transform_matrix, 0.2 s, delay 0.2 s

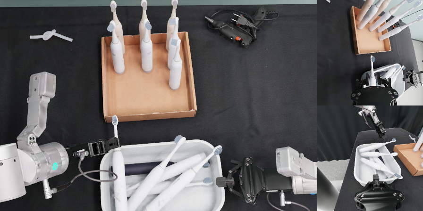R 368 -120 76, 3 96 -29, 100 -4 -1, 0. L 441 109 104, 42 -52 -75, -6 -83 55, 25. Camera 171 7 978, 37 0 -93, -1 -100 0
right matrix: 0.022 0.999 0.032 0.368 0.292 -0.037 0.956 -0.120 0.956 -0.012 -0.293 0.076; gripper: 0.000
left matrix: 0.907 -0.059 0.417 0.441 0.185 -0.834 -0.520 0.109 0.378 0.549 -0.745 0.104; gripper: 0.025

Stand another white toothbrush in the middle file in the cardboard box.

right matrix: 0.023 0.999 0.033 0.368 0.292 -0.038 0.956 -0.120 0.956 -0.013 -0.292 0.076
left matrix: 0.907 -0.059 0.417 0.453 0.188 -0.829 -0.527 0.099 0.377 0.556 -0.741 0.089; gripper: 0.026
